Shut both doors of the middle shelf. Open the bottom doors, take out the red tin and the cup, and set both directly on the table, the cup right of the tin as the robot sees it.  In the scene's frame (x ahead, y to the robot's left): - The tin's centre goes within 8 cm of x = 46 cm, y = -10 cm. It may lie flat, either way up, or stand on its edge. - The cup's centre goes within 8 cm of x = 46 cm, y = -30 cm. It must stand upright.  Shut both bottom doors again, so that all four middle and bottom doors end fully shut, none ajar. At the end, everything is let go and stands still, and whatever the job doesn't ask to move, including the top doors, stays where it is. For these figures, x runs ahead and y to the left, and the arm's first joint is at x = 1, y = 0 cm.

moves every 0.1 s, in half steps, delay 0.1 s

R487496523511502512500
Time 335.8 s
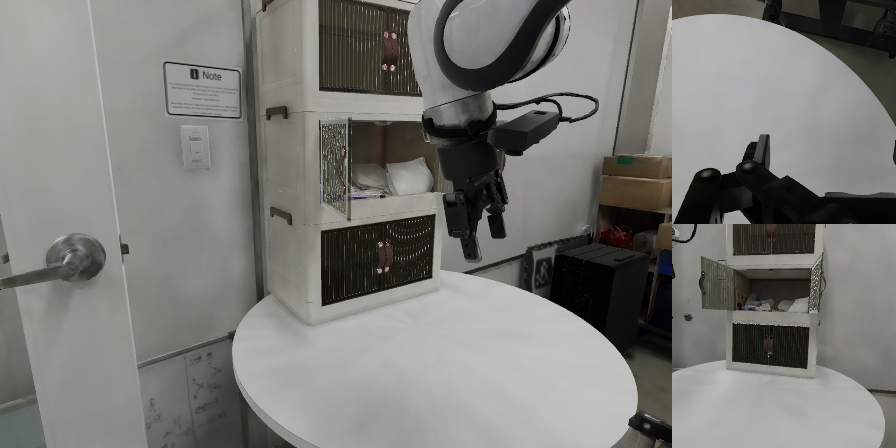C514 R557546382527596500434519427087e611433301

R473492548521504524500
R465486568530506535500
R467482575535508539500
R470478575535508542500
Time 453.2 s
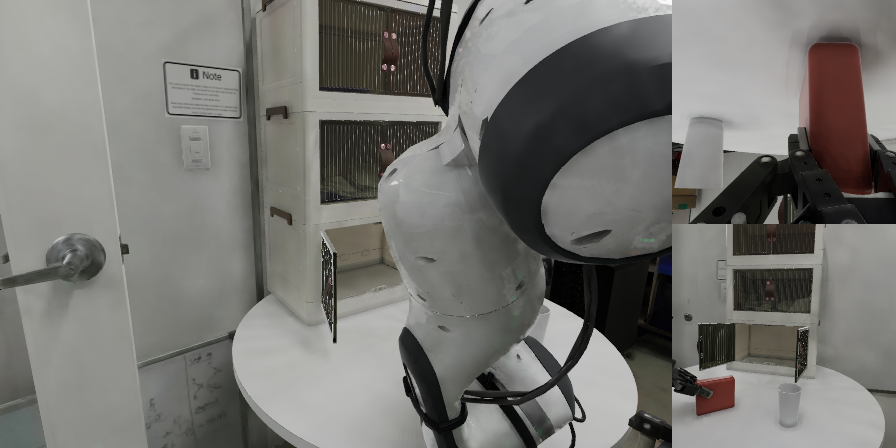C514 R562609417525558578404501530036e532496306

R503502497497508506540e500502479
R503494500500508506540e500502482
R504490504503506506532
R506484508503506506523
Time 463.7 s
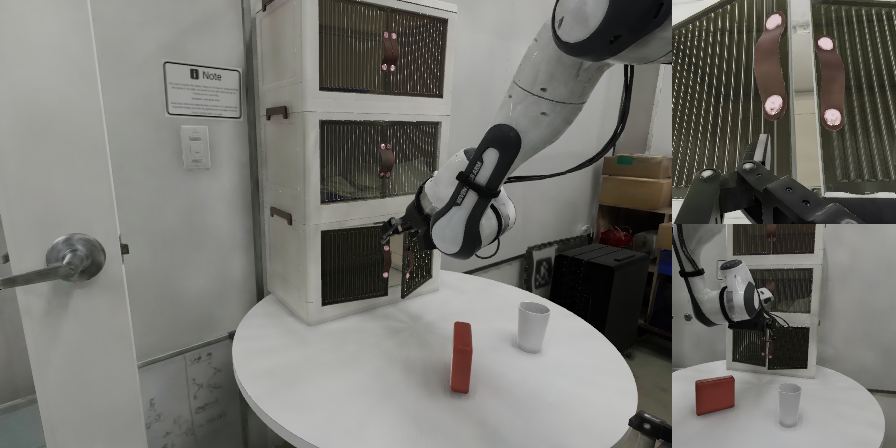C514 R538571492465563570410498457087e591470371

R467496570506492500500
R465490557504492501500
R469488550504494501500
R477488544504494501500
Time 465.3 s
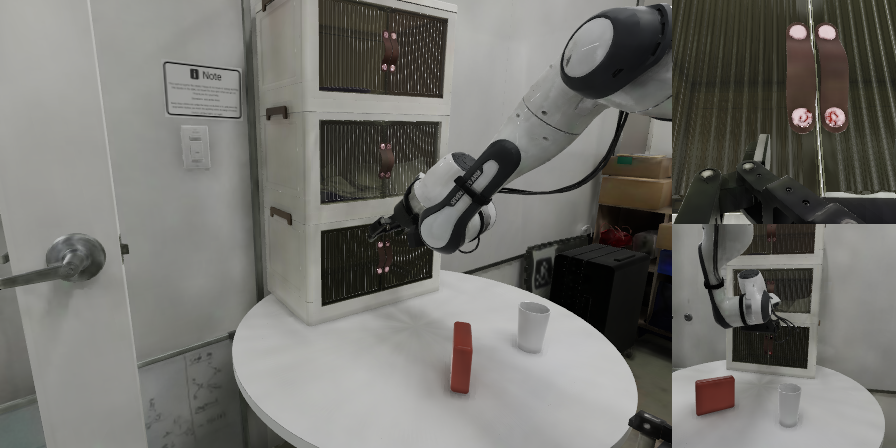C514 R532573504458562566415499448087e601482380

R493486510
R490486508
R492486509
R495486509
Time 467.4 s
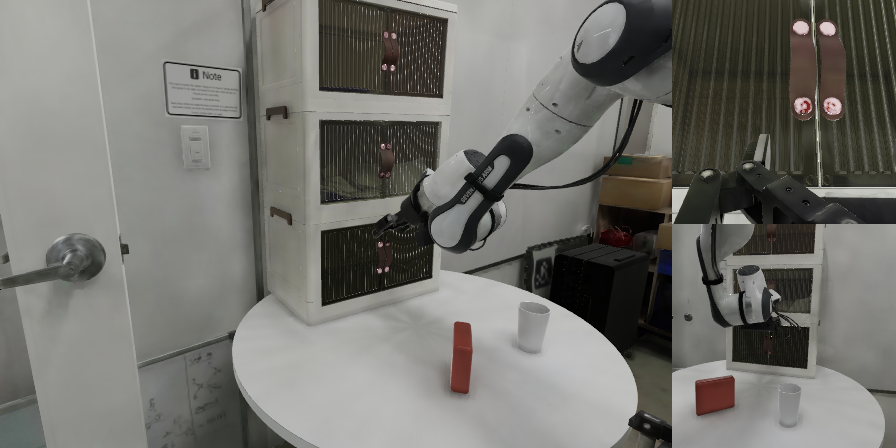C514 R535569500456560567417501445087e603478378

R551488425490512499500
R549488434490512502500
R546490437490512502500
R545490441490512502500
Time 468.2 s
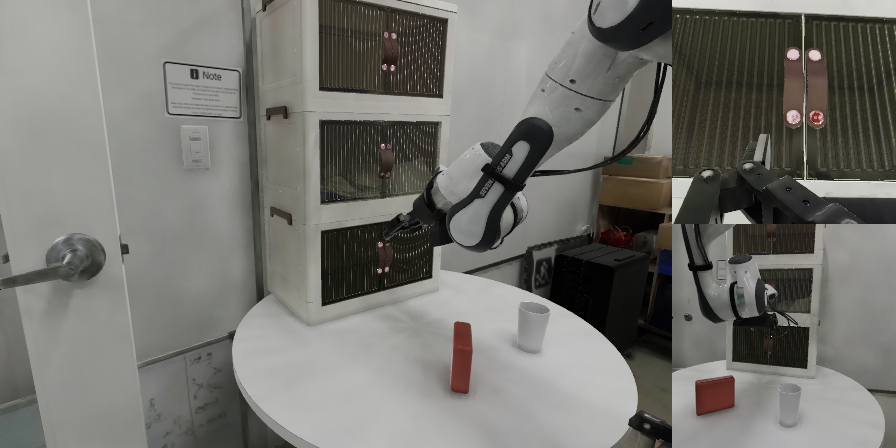C514 R540567489458562566417502445087e604468372

R540492455494514503500
R535492461494512503500
R531494466494512503500
R530494470494512503500
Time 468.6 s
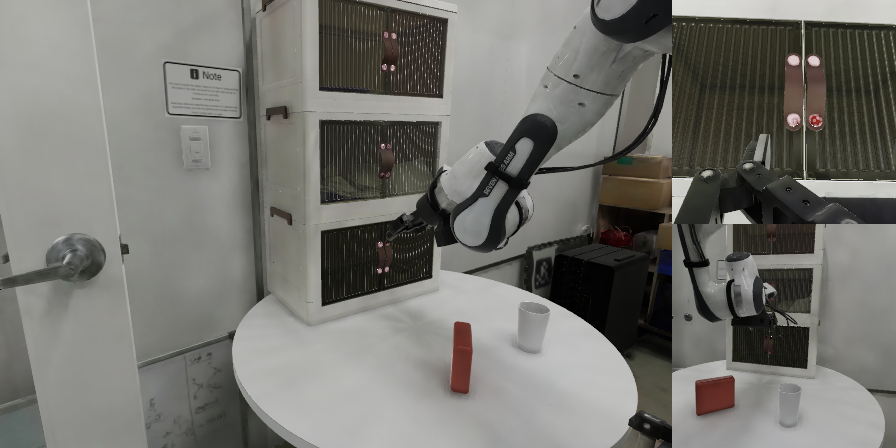C514 R541567487458563566416502446087e603466371

R528494474494512503500
R528494474494512503500
R527494476494512503500
R527496476494512503500
R527496476494510503500
R527496476494510503500
R527496476494510503500
R527496476494510503500
R527496476494510503500
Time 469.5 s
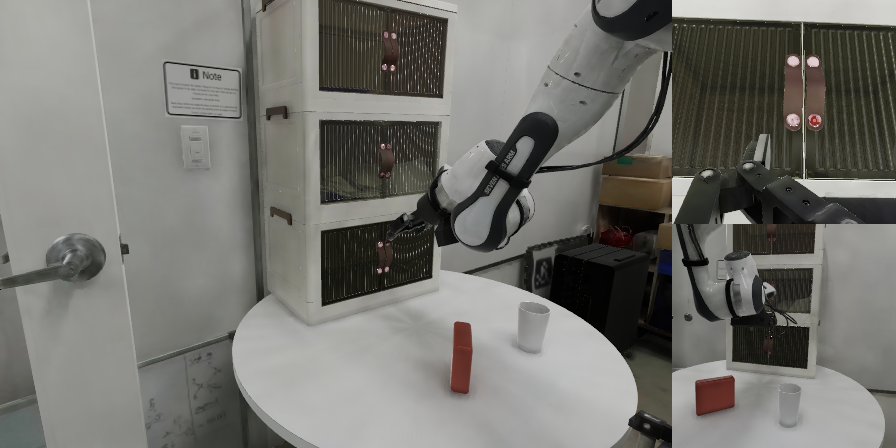C514 R542567486459563566416502446087e603465370

R526498477494510503500
R517502478494508503500
R509506481496504502500
R502510486
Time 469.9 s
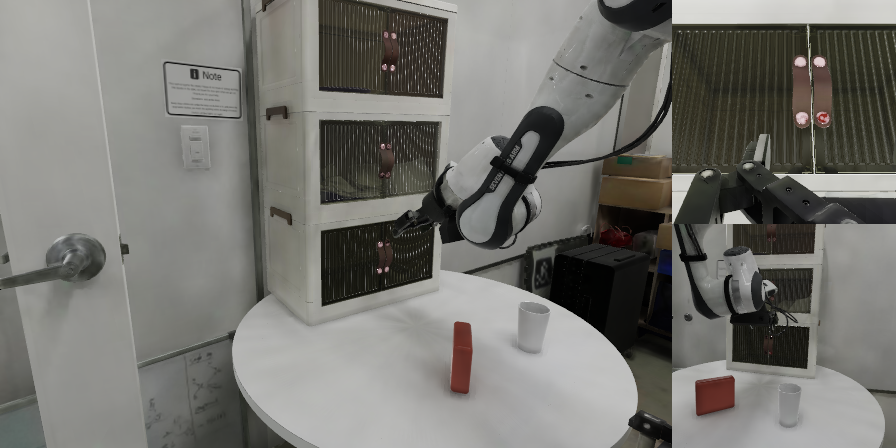C514 R545565485460563567414500449087e603463368

R499512489
R500512492
R500512492
R500512492
R500512492
R500512492
R498510493
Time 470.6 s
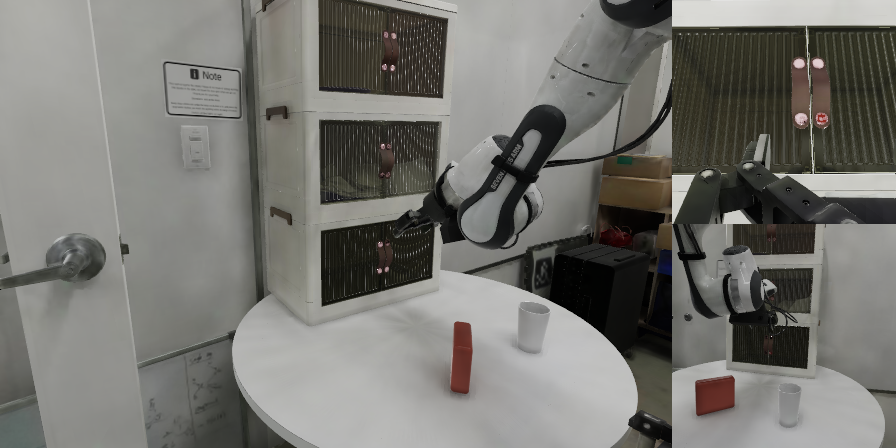C514 R545565484460563567414500449087e603462368

R498508493
R498506496
R499504499
hold
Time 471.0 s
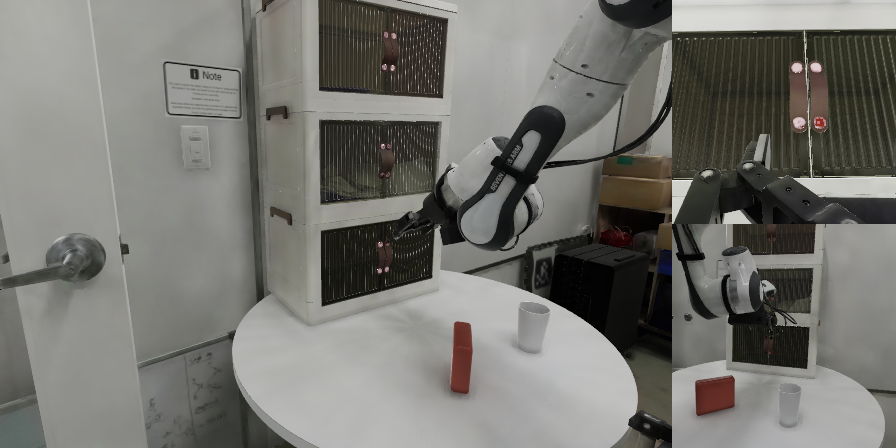C514 R545566483460564566414499449087e603462368

hold
hold
hold
hold
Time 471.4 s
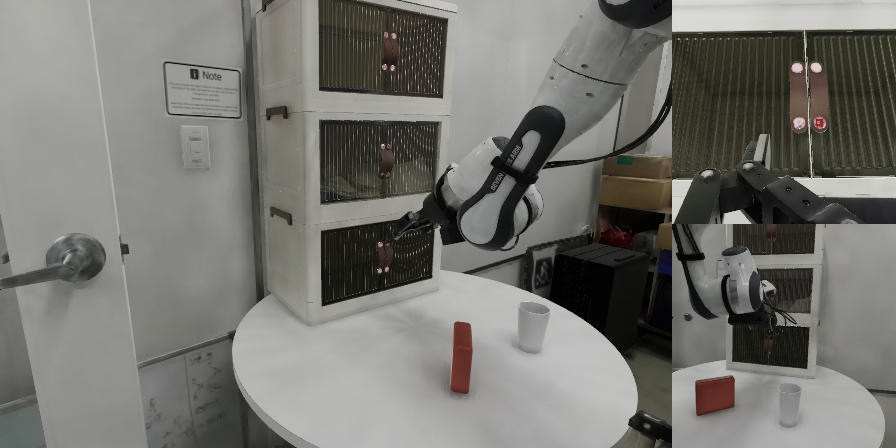C514 R545566483460564566414499449087e603462368

hold
hold
hold
hold
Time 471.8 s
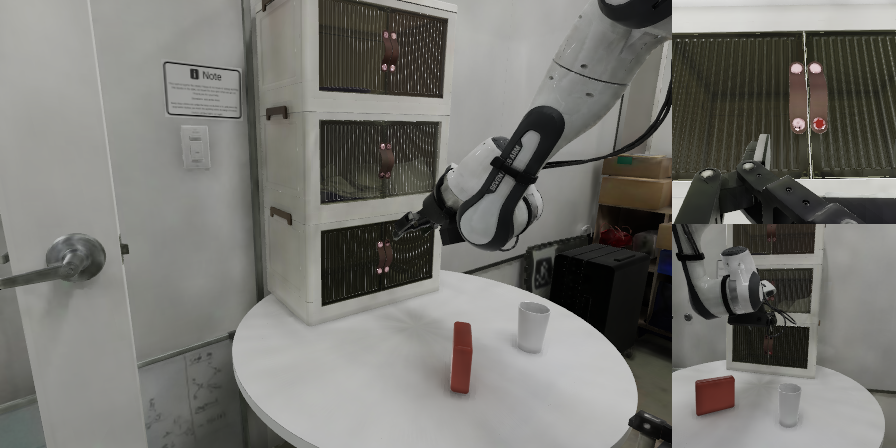C514 R545566483461564566414499450087e603462368

hold
hold
hold
hold
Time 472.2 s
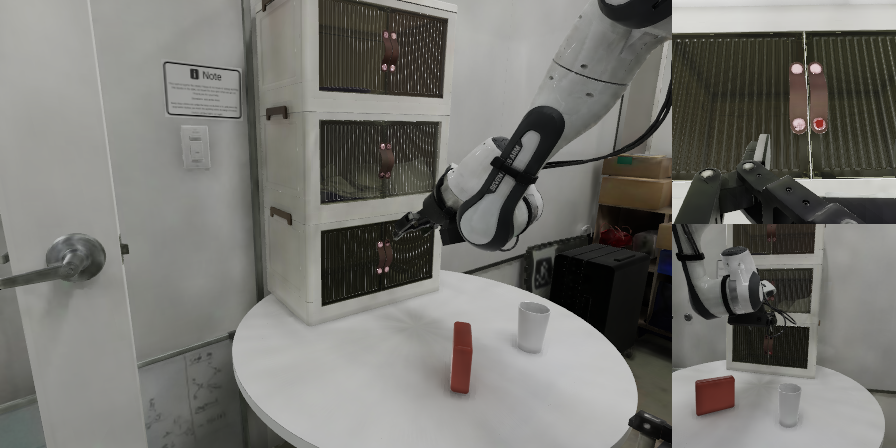C514 R545566483461564566414499450087e603462368

done
